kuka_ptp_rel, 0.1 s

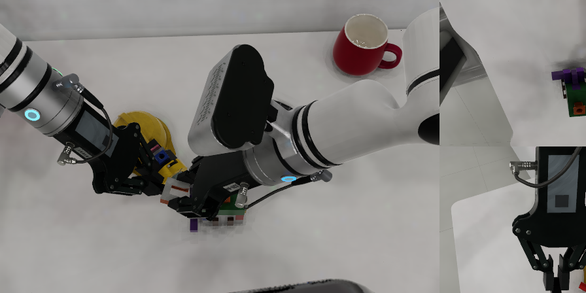R joints 59 77 -130 -110 79 53 11, 298 38 239, 12 60 -79, 93 -35 -12, 29. L joints -61 -89 99 53 -94 -104 258, 313 77 238, -31 -54 -78, 93 -36 -13, 9. Camera 98 21 775, 43 -5 -90, -12 -99 0

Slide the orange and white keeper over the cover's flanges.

R: PTP_REL {A1 0.15, A2 0.09, A3 -0.09, A4 0.11, A5 -0.02, A6 0.02, A7 0.11}
R: GRIP(44.4)
L: GRIP(0.0)
